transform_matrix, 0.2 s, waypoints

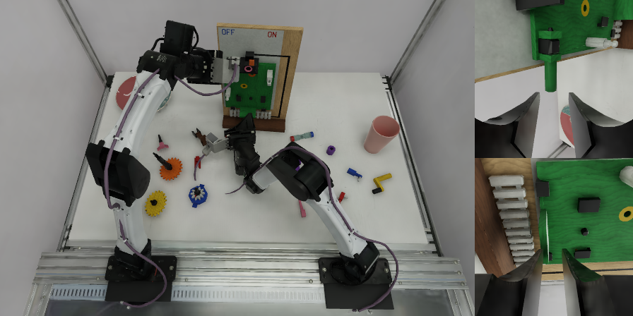R 476 -1 93, 99 14 3, -3 -2 100, 25. L 508 118 302, 57 -54 -62, -71 6 -70, 35. Camera -169 18 962, 49 2 -87, 1 -100 -1
right matrix: -0.139 -0.032 0.990 0.476 0.990 -0.019 0.139 -0.001 0.014 0.999 0.034 0.093; gripper: 0.025
left matrix: -0.418 -0.709 0.567 0.508 -0.840 0.064 -0.539 0.118 0.346 -0.702 -0.622 0.302; gripper: 0.035

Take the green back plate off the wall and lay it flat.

right matrix: -0.174 -0.008 0.985 0.499 0.985 -0.002 0.174 0.005 0.001 1.000 0.008 0.086; gripper: 0.026
left matrix: -0.430 -0.697 0.574 0.517 -0.833 0.062 -0.549 0.108 0.347 -0.714 -0.608 0.297
